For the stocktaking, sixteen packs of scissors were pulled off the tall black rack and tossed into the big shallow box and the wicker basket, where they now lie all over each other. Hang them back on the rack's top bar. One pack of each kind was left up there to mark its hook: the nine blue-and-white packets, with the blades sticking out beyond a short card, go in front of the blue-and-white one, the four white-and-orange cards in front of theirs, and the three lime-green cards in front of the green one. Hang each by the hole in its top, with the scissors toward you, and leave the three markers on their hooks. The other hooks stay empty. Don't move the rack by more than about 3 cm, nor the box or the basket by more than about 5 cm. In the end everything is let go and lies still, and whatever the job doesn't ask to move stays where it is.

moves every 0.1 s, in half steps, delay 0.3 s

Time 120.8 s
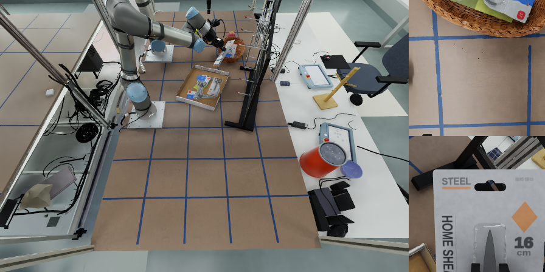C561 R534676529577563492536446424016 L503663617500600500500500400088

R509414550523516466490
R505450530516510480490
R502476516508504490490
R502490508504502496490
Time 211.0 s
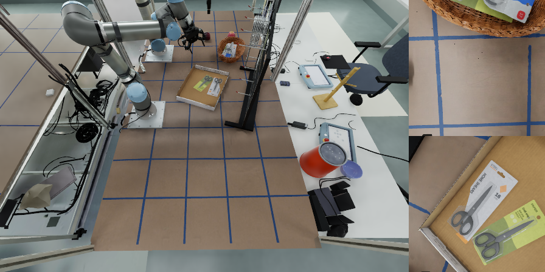C561 R483671504532595500410531469088 L503663617500600500500500400088

R494502498
R496502498
hold
hold
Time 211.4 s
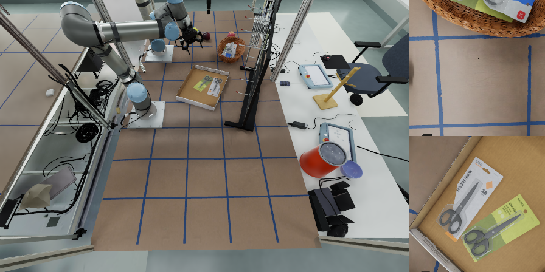C561 R481672504530595500409529471088 L503663617500600500500500400088

hold
hold
hold
R512512502502504502500
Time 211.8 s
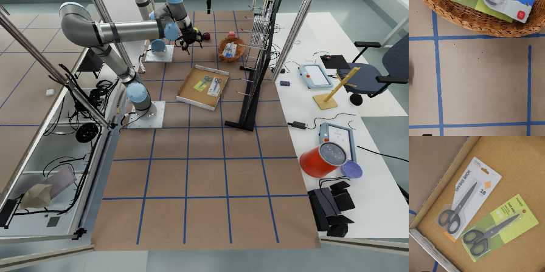C561 R481672503530596500408528472088 L503663617500600500500500400088

R542548505504514508500
R584604509506528516500
R628670508508546524500
R660734499511562532500
R632700496508552526500
R634740484509560530500
R594680484506544522500
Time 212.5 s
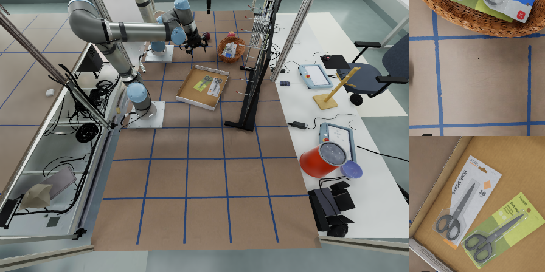C561 R491686504522597499404522485088 L503663617500600500500500400088

R594714472506552526500
R585734464506556528500
R565690469504544522500
R555690467504544520500
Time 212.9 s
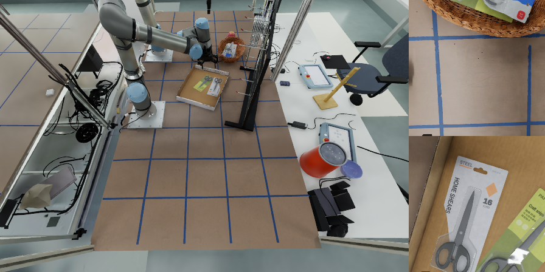C561 R506712503511599498401511508088 L503663617500600500500500400088

R540650471504534516500
R528608480502524512500
R518568488502516508500
R510536494500508504500
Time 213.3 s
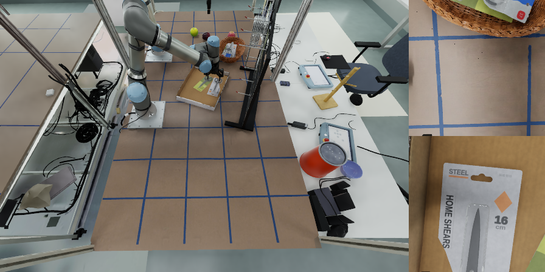C561 R514736499501600499404501527088 L503663617500600500500500400088

R506518498
R504508498
R502504500
hold
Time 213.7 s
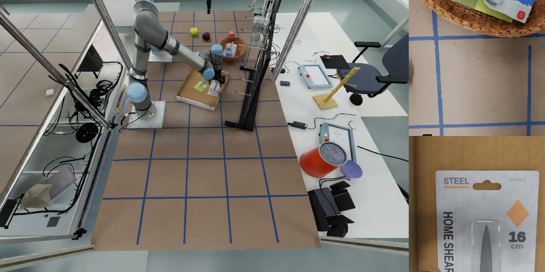C561 R515743497498600500406498533088 L503663617500600500500500400088

hold
hold
hold
R500502500500500500460
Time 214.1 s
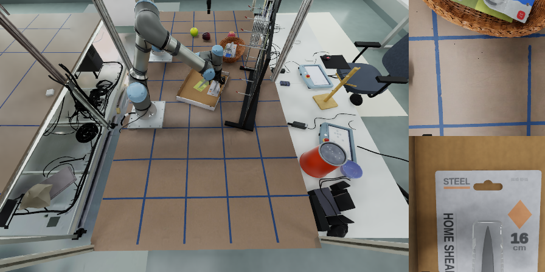C561 R516744497498600500406498533088 L503663617500600500500500400088

R500504500502500500460
R500506500502500500460
R500508500
R498508498502500502460
R498510498502500502466
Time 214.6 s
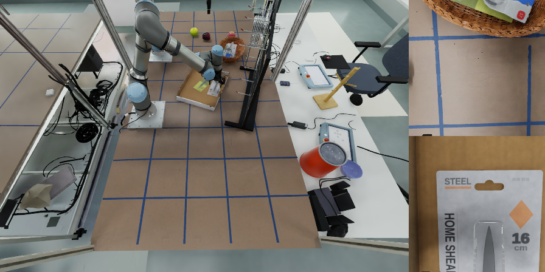C561 R516744497498600500406498533079 L503663617500600500500500400088

R498510498500500502480
R496510500500500502482
R496510500500500502487
R498508500
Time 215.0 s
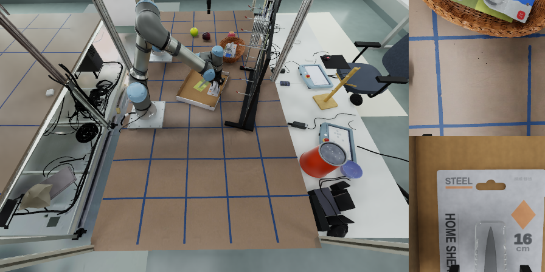C561 R516745497498600501406498533043 L503663617500600500500500400088

R498508500
R498508500
R498506500
R498506500
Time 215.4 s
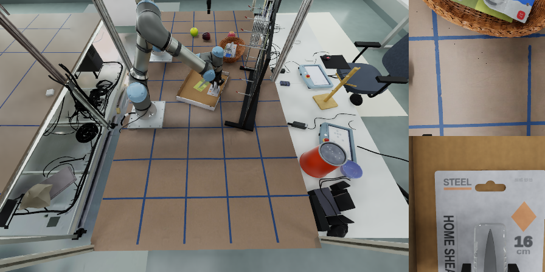C561 R516746497497600500406497533030 L503663617500600500500500400088

R498504500
hold
hold
hold
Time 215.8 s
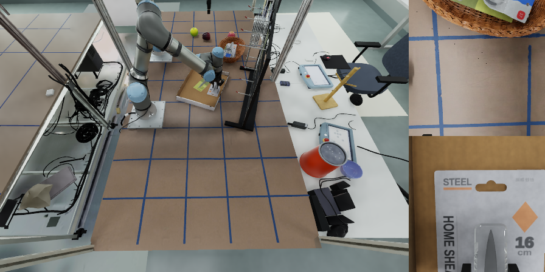C561 R516747497497600500406497533030 L503663617500600500500500400088

R498502500500500500470
R498502500500500500470
R500500500500500500470
hold
R500500500500500500479
R500500500500500500485
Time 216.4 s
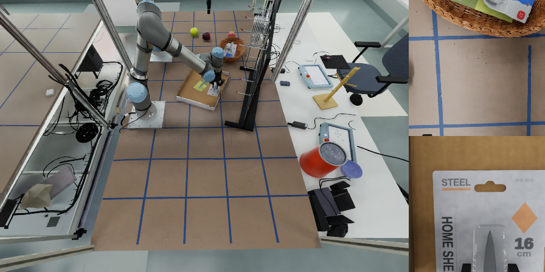C561 R516747497497600500406497533021 L503663617500600500500500400088

R500500500500500500485
R500500500500500500485
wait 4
R500490500
R500480500
R500458500
R502436500
R502422500
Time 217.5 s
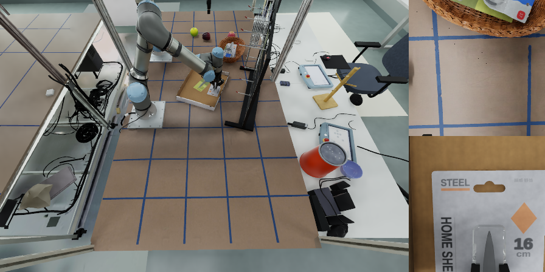C561 R516747497497600500406497533016 L503663617500600500500500400088

R502412500
R502408500
R502406500
R502406502
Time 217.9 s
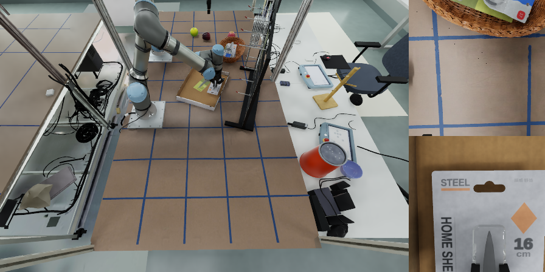C561 R515740497496600500406497533016 L503663617500600500500500400088

R502406502
R502428502
R502448502
R500468502
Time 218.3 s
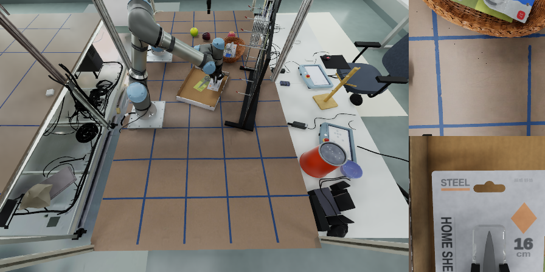C561 R516729497496600500406497533016 L503663617500600500500500400088

R500482502
R500490502
R502492502
R502494500
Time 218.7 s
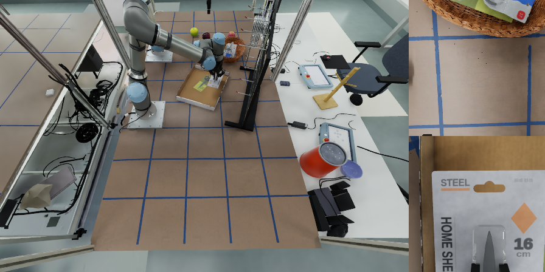C561 R516724497496600500406497533016 L503663617500600500500500400088

hold
hold
hold
hold
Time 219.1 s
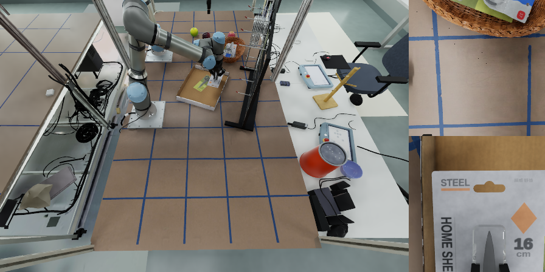C561 R516723497497600500406497533016 L503663617500600500500500400088

hold
R508486508498492492490
R516470516496484484490
R524452526494474476490
R531438533491468470490
R535430535489462466490
R537426539487462464490
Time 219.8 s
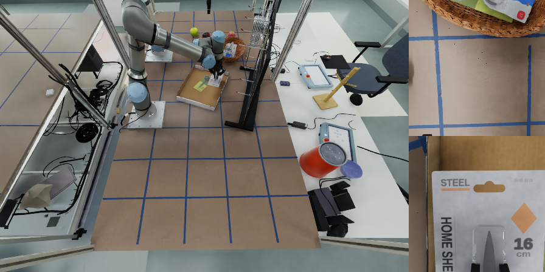C561 R517720498501600500405501530016 L503663617500600500500500400088

R537422539485460464490
R539420539483460464490
R539420541481460464490
R539418541479462464490
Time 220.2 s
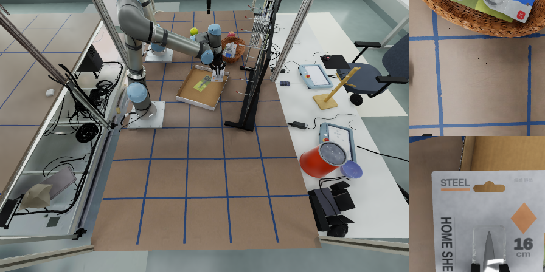C561 R521712502515599496402515514016 L503663617500600500500500400088

R539418541477462464490
R539418541477462464490
R539418541475464464490
R539418541473464466490
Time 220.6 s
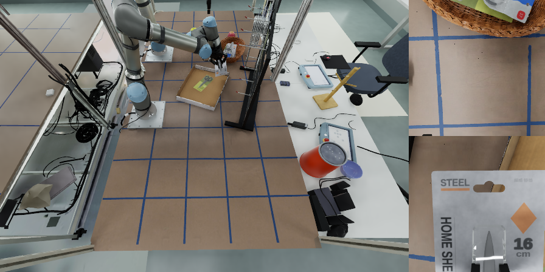C561 R526703507530595492405530496016 L503663617500600500500500400088

R539418539471464466490
R539418539471464466490
R539422539469466469490
R539422541467466469490
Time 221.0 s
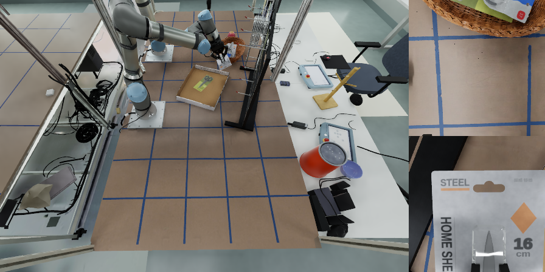C561 R531693512545588489412542478016 L503663617500600500500500400088

R539422541467468469490
R539422541465470469490
R539422541463470469490
R537422541463472469490
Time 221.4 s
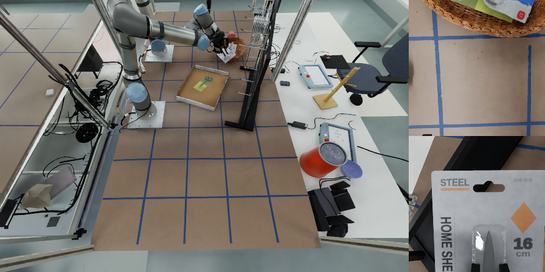C561 R536683516559580486423550460016 L503663617500600500500500400088

R537422541461472469490
R537422541461474469490
R537420541459476471490
R537420541459476471490
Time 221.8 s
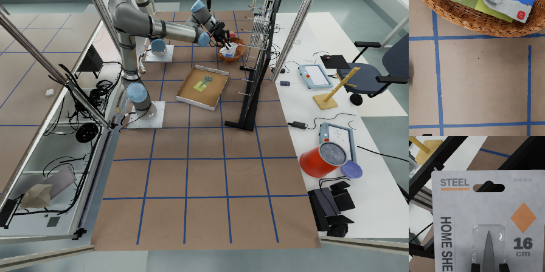C561 R540673521571569483436552444016 L503663617500600500500500400088

R537420541457478471490
R537422541457478471490
R537422541455480471490
R537422541455482471490
